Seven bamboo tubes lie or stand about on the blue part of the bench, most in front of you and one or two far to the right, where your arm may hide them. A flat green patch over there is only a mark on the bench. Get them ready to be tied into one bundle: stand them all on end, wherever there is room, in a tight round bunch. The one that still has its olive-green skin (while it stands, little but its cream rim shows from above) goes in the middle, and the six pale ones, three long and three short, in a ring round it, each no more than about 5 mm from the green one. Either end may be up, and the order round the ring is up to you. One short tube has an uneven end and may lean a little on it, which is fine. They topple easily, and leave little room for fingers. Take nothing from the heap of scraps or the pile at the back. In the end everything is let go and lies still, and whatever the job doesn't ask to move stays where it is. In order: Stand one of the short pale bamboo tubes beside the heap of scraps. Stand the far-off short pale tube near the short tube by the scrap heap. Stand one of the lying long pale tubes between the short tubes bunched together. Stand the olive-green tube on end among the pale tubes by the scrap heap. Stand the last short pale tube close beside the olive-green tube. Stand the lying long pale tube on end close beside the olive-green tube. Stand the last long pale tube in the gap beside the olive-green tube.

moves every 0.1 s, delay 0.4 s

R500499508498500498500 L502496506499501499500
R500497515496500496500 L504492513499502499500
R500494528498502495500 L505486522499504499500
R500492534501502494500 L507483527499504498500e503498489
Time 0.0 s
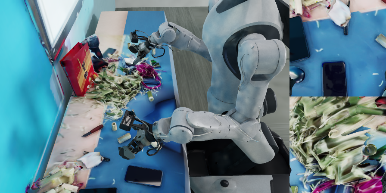C543 R479692536417555490486496599121e601685553 L478685389422559521525498597121e597681407

R499491537502501493500 L507481530499505498500e503497483
R498491538502501494500 L509483530498506497500
R499491539502502494500e485488535 L509483530498505497500
R500491538502502493500e488484541 L507480530499505498500e495494479
R500491540504502493500 L507480530499505498500e495492471
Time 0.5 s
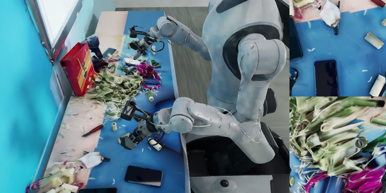C543 R480691546423562489486501599121e597684557 L480680398425561524529498596121e596681405

R499491539503502494500 L508482528497506498500
R499491537502501494500e490479536 L508481530498506498500
R500491538502501493500e493474541 L508480530499505498500e485485466
R501492542503502492500 L508481530498505498500e484477453
R500492539502502493500 L508482528496506498500
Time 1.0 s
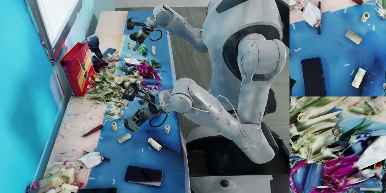C543 R481687565432573492488500599121e589677573 L485672414432567529537498593121e593677394

R499490538502502494500e497467537 L508482529497506498500
R501491539503502493500e499462538 L508481529497505498500e472465463
R502492541503501492500 L509482528497505498500e470461465
R501492539502501492500 L508481527497506499500
R500491538502502493500e495463525 L508481528497506499500
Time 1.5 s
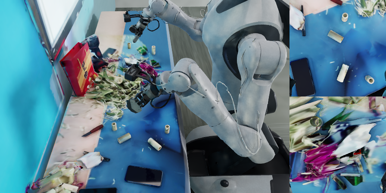C543 R481684580440580493489500599121e585668586 L489663428437570533543497590121e586669381

R501491539503502493500e496461523 L508481529497505498500e464458484
R502491539503502493500 L507482526497505498500e466457488
R501491534502501494500 L505484522497504499500
R500493524501501496500e495475510 L503488516498503500500
R501494520501501496500e497478508 L504490514499503500500
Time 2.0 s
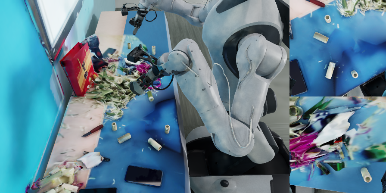C543 R482680599452588496491499600121e582650601 L494654445444575536551496586121e569652369

R501495519501501496500 L504492513499502499500e486480499
R500496516501501497500 L503493512499502499500e487479499
R500496512 L501494508
R501497509500501499500 L501495506499501500500
R501498508e501486505 L501497505
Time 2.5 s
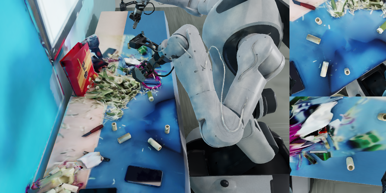C543 R483678611460592498492498600121e579639605 L496648453448577537555497583121e558639367

R501498507500500498500e500485505 L501497505500501499500e496482496
R502497511 L502497505e496478494
R501497510501501498500 L500496503
R501498507 L500497503499501500500
Re500492502 L500499502e498490498
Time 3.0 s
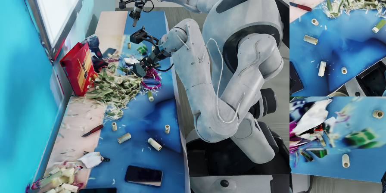C543 R483677615462593498492499600121e578635606 L497647457450578538557497582121e554633367

Re502492503 Le500491497
R501499503
R500499502
hold
hold
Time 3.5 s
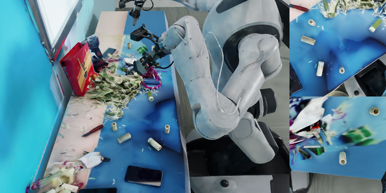C543 R483676617464593499493498600121e577632607 L497645458450578538558498581121e553628366

R500506505500502502500 L501508500
R500513508500503504500 L502516499
R502523512500505506490 L505528497500501500500
R502528515500507508490 L507534496499502500500e518502487
R505532518501508507474 L511538495499502499489e520500486
R506533518501508506480 L512537494499502499489
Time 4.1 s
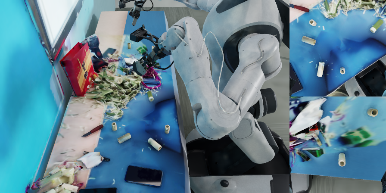C543 R482678619460592500495498600121e580630608 L497648458450578538558498582121e555628364

R505533517501507507467 L514536493500502499478
R505534517502507507477 L515536492500502499484
R506535517502508506466 L516535491500502500477
R504535516502508507477 L517535491500502501485
R503534516502507507476 L519535491501502501477
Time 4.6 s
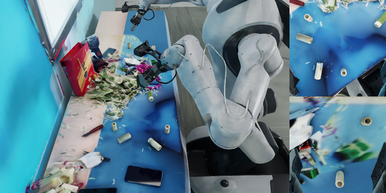C543 R479692626445583505509500600086e588626611 L501664456450577539560498580106e564630359

R503535516501507507487 L520535491501502500484
R502536514501508507492 L520535490501502500477
R502536513502508508500 L520533490501502501485
R500534511501507508500 L521534489501502501479
R500533511501507507500 L522533490502501501486
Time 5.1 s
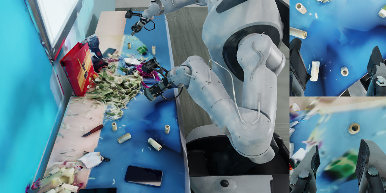C543 R478707635434574516523499597043e591627610 L508681452449575542563499578070e577630353

R499524508501506505500 L522534489501500500488
R498517503500504503500 L521534488501501500495
R498507501 L521533489501501501500
R499503499 L521533487501500501500e514501499
L521532489
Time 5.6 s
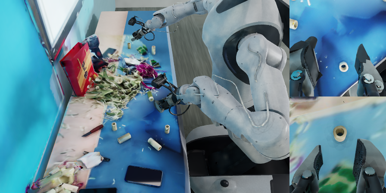C543 R477721642428564528535499594041e590638608 L517696447447571546564499577043e587627350

L518529490501499500500
L513520494
L512517495501500500500
L509514497
L509514497
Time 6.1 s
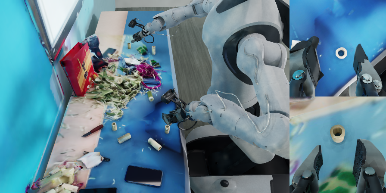C543 R477723642428563529537500593041e590641607 L525710442445568548565499576041e593627349

L507510499501501501500
L505508500
L505507500
L504506501
L504506501
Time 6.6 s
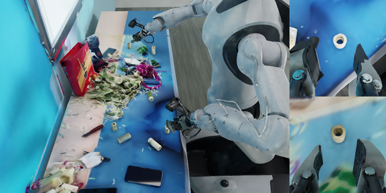C543 R477723642428563529537500593041e590641606 L529717440444567549565499576041e594628349

L504507501
L503506501
L502503501
L501501502
L501500502
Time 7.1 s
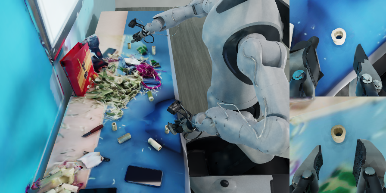C543 R477723642428563529537500593041e590641606 L530720439444567549565499576041e595629350

L501500502
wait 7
L496506503
L492513505
L490515506
L491512505
L492509504
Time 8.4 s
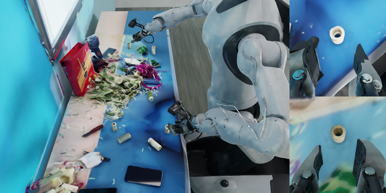C543 R477723642428563529537500593041e590641606 L531722440444567549565498576041e594631350

L493508503
L494506503
L496504502
L496503501
L496504501
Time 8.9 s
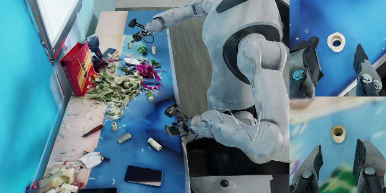C543 R477723642428563529537500593041e590641606 L527728443444567549565498576041e593637353

L495505502
L495505502
L497502501501500501492
L498500500501500501492
L499500499500500500484
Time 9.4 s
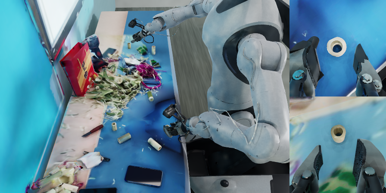C543 R477723642428563529537500593041e590641606 L526730444444567549565498576041e592640354

L500500499499499500484
L500500499500499500484
L500500500500500500485
L500500500500500500492
L499500500500500500492
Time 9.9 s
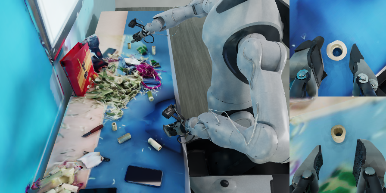C543 R477723642428563529537500593041e590641606 L525731444443566549565499576024e592641354

L499500500500500500492
hold
hold
hold
hold
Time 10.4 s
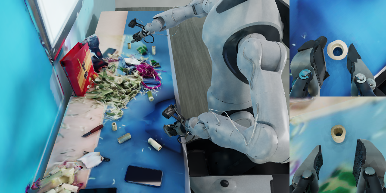C543 R477723642428563529537500593041e590641606 L525731444444566549565498576023e592641354

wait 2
L498494502
L497488504
L491483511
L485483516
L480486524
L479489527
L478492527
L476494527
L476495527
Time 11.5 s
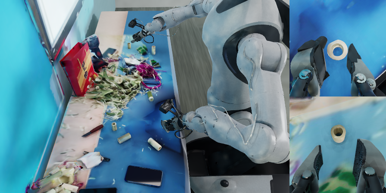C543 R477723642428563529537500593041e590641606 L520725450444567549565498576023e589644356

L477495527
L477496527e487521521
L477497527e488520523
L477497527
L478498527
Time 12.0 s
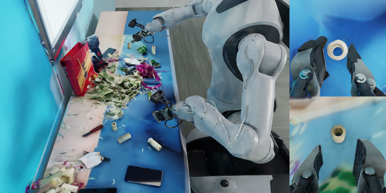C543 R477723642428563529537500593041e590641606 L511723462444567549565498576023e582652363

L477498527
L477499527
L479500525
L482500522
L487500517
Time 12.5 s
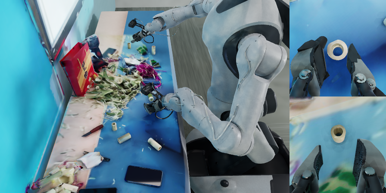C543 R477723642428563529537500593041e590641606 L499723477444567549565498576023e573662376

L490501513
L491502511
L492502510
L494501508e500505510
L495501506e501505508
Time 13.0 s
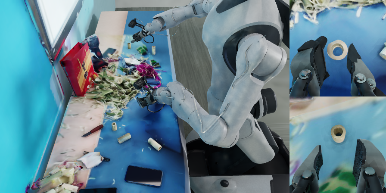C543 R477723642428563529537500593041e590641606 L491723487444566549565498576023e567665386

L496501504
L496502504
L496502505
L495501505
L497500504
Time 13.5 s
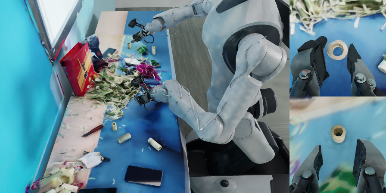C543 R477723642428563529537500593041e590641606 L488724491444566549565498576023e565667391

L498499502
hold
hold
hold
hold
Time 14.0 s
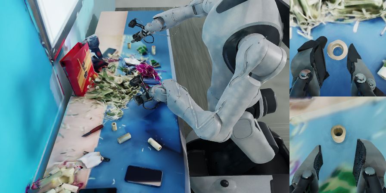C543 R477723642428563529537500593041e590641606 L487725492444566549565498576023e564668393

L498504503
L496508506
L497509506
L498508505
L498507504
L499507504
L499506503
L499505503
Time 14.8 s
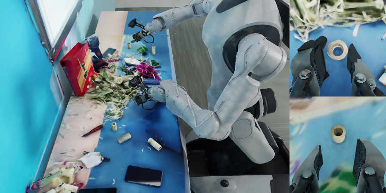C543 R477723642428563529537500593041e590641606 L485727495443566549565498576023e563668396

L500504502
L500504501
L501503500
L501502500
L501501500
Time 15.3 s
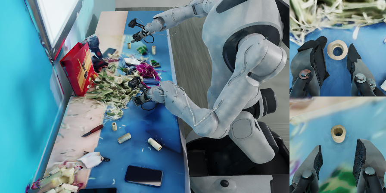C543 R477723642428563529537500593041e590641606 L484730496443566549565498576023e563669398

hold
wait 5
L501501500500500500514
L501501500500500500508
L501501500500500500505
hold
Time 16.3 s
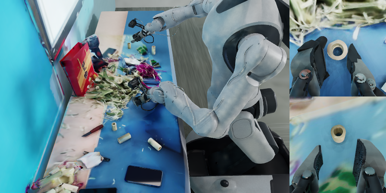C543 R477723642428563529537500593041e590641606 L484730496443566549565498576023e563669398

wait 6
R495506502 L499492499
R490512503 L500484499500501500500
R486519503 L499476496498506498500
R483521504 L498473492495509495500
R485517503 L495472484493512494500
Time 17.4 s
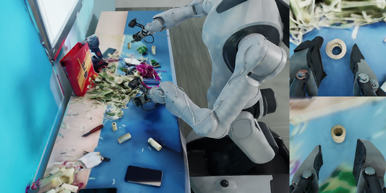C543 R476724642427562529536499593041e588643605 L485730496444566549565498576031e562668397

R488512502 L496475481493515494500
R494505501 L495480475491515494500
R498502500 L495481474490515494500
R500500500500500500492 L495482474490515495500
R500500500500500500492 L494484473490514496500e488483494
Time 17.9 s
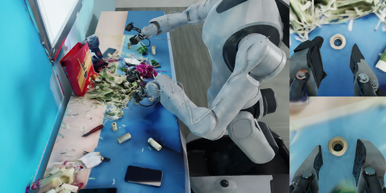C543 R470731644428563529536499593041e581650600 L486721493458575552576497565031e557662392

R501500500500500500484 L495486472489514496504e489485496
R501501500500500500484 L496487475491513496500
R500500500500500500484 L495490483494508498500
R500500501500500500486 L496493486495506499500
R500500500500500500492 L499494487494507499500
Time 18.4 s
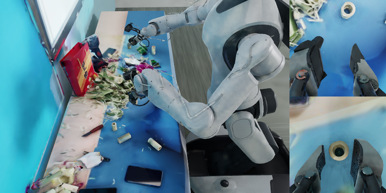C543 R469732644427563529537500593032e579652599 L487715480482587546592498540032e550652387

R500500500500500500492 L498495486494507499500
R500500500500500500492 L499495489496506499500
L499496491497504499500
L499497492497503499500
L499497493497503500500
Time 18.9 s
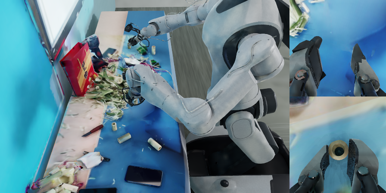C543 R469732644427563529537500593023e579652599 L487711471493593536597498524034e546647386

L499497493497504500500
L500497493497504499500
L499498495e495489498
L499499498e496491498
L499499498
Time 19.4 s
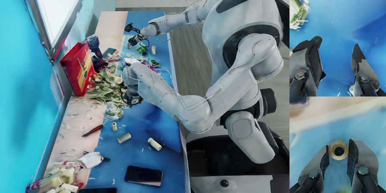C543 R469732644427563529537500593023e579652599 L487710468497595532599498516034e544644386

hold
hold
hold
hold
hold
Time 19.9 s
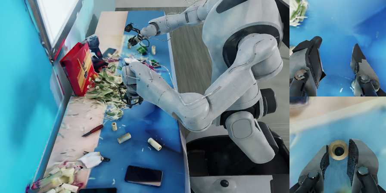C543 R469732644427563529537500593023e579651599 L487710466498595530599497515034e543641386

hold
R501492498 L500498495497504500500
R501485497 L500497489495508500500
R501477491 L499495484492511500500
R503473486501499500490 L500494480490514500500
R504475476 L499492479490515501500e489474500
R506480473500497499490 L498492479490515501500e488471499
R505485468500497499490 L497492475488515502505
R506486469 L498493476488515503505
R505488465500498500490 L499493478490516503505
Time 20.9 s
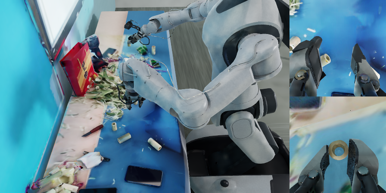C543 R470723638427562529537500593023e585646604 L488707459504598517600497494034e540636386

R505489465501497500490 L499493478490516503500e496475497
R505490465 L498493477490515504500e496472495
R505491465 L497492475489516505500
R505492464500498500490 L499494476490516506500
R505492464 L498492474489516507500
